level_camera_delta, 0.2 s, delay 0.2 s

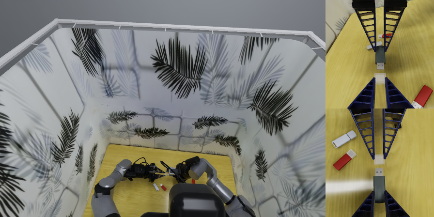R 92 1161 458, -52 83 20, 3 -21 98, 17. L 28 1172 464, 93 37 4, -4 21 -98, 17. Camera 1251, 1 73 68, 100 -2 0

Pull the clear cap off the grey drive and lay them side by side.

R500500500500500500483 L493501501500500500483
